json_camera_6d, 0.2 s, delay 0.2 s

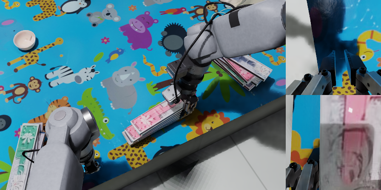R 106 49 1115, -14 58 80, -57 -71 42, 50. L -137 209 1027, 10 45 89, -45 -78 44, 14. Camera 1015, 0 -50 -86
{"right": {"position": [0.106, 0.049, 1.115], "rotation": [-0.813, 0.396, -0.427, -0.566, -0.710, 0.418], "gripper": 0.050}, "left": {"position": [-0.137, 0.209, 1.027], "rotation": [-0.888, 0.444, -0.119, -0.448, -0.777, 0.442], "gripper": 0.014}}

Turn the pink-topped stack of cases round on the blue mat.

{"right": {"position": [0.105, 0.046, 1.115], "rotation": [-0.812, 0.398, -0.427, -0.566, -0.715, 0.410], "gripper": 0.040}, "left": {"position": [-0.137, 0.209, 1.027], "rotation": [-0.888, 0.444, -0.121, -0.449, -0.776, 0.442], "gripper": 0.014}}
